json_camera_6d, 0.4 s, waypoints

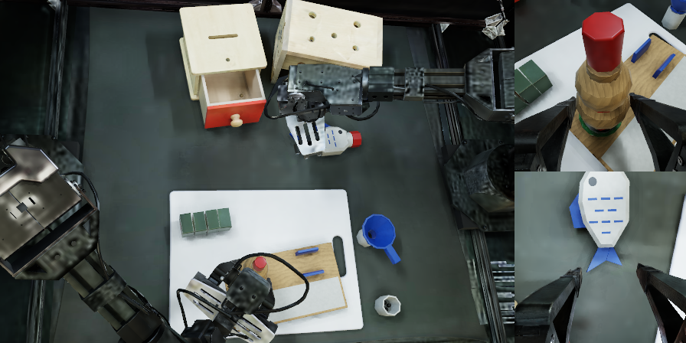R 93 -71 899, 16 29 94, 18 93 -32, 56. L -10 175 776, 38 -45 81, 83 56 -9, 52. Camera 863, 17 -32 -93
{"right": {"position": [0.093, -0.071, 0.899], "rotation": [0.971, -0.218, -0.102, 0.176, 0.932, -0.318], "gripper": 0.056}, "left": {"position": [-0.010, 0.175, 0.776], "rotation": [0.410, -0.700, -0.585, 0.827, 0.556, -0.086], "gripper": 0.052}}

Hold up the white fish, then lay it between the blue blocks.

{"right": {"position": [0.093, -0.071, 0.898], "rotation": [0.971, -0.218, -0.101, 0.176, 0.932, -0.317], "gripper": 0.054}, "left": {"position": [-0.012, 0.174, 0.777], "rotation": [0.413, -0.692, -0.592, 0.825, 0.559, -0.077], "gripper": 0.039}}
